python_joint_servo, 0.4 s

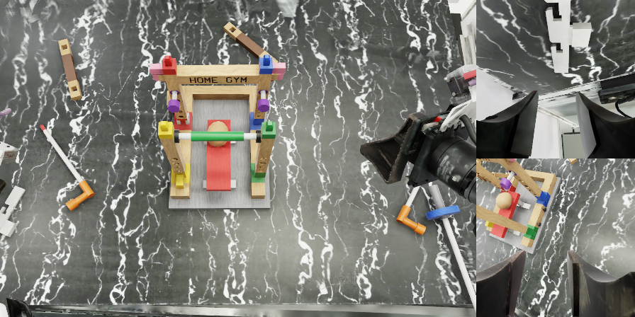R joints -5 60 55 -31 -35 1, 298 -236 247, 72 51 -47, 38 -86 -34, 47. L joints 26 96 61 -66 -6 46, 177 438 71, -20 1 -98, -35 -93 6, 40. Camera 61 -27 803, 34 0 -94, 4 -100 2
right.servo_j([-0.091, 1.054, 0.959, -0.534, -0.616, 0.010])
right.gripper.move(0.047)
left.servo_j([0.458, 1.675, 1.073, -1.147, -0.098, 0.810])
left.gripper.move(0.040)

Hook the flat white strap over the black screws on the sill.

right.servo_j([-0.092, 1.047, 0.957, -0.524, -0.625, 0.003])
right.gripper.move(0.046)
left.servo_j([0.492, 1.722, 1.013, -1.118, -0.125, 0.823])
left.gripper.move(0.041)
